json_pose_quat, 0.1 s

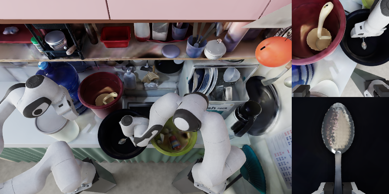R 252 97 15, -1 0 -100, 83 56 -1, 10. L 288 377 406, 10 -18 -98, -86 -50 0, 78. Camera -135 -12 1233, 51 0 -86, 0 -100 0
{"right": {"position": [0.252, 0.097, 0.015], "rotation": [0.002, -0.469, -0.883, 0.003], "gripper": 0.010}, "left": {"position": [0.288, 0.377, 0.406], "rotation": [0.052, 0.862, -0.496, 0.087], "gripper": 0.078}}

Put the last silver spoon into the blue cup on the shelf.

{"right": {"position": [0.252, 0.096, 0.037], "rotation": [0.001, -0.469, -0.883, 0.003], "gripper": 0.005}}
